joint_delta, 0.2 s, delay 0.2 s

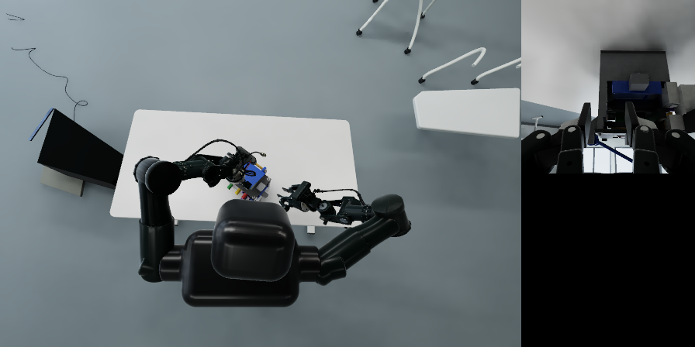R joints 73 -54 -33 116 -106 -7 -14, 300 -148 132, 43 56 -71, -79 61 0, 36. L joints -122 5 32 -90 13 -34 25, 326 39 217, 9 -6 -99, -62 -78 0, 25. Camera 10 -45 1283, 31 0 -95, 2 -100 1

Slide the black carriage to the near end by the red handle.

R500500500500500500500501 L532533518378568669497496
